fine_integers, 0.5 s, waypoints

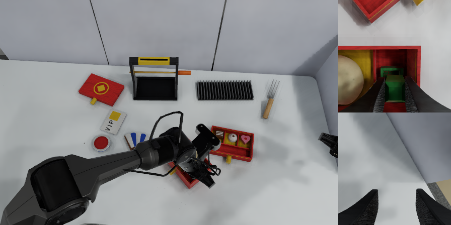R 296 -474 171, 44 -24 -86, -49 -87 0, 40. L 271 -104 60, 11 -27 -96, -76 -65 10, 20. Camera 11 -37 827, 50 2 -87, 5 -100 0
29632,-47359,17126,28210,-7341,7658,4020,27082,-10422,6007,26599,-12063,3104,1961

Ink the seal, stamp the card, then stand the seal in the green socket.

29619,-47352,17108,28221,-7349,7641,4058,27814,-10694,5605,26698,-12147,3657,0
